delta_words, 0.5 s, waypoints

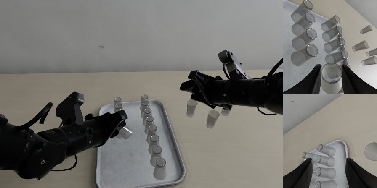R 131 327 419, -56 49 67, 71 70 9, 44. L -69 361 328, 48 51 71, 75 -66 -4, 26. Camera 462, -1 63 78, 100 2 0

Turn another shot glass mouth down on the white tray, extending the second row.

R right 27 down 25 away 24 tipaway 8 ccw 7 tipright 23 open 2 L right 3 down 26 away 4 tipaway 7 cw 6 tipleft 22 close 4
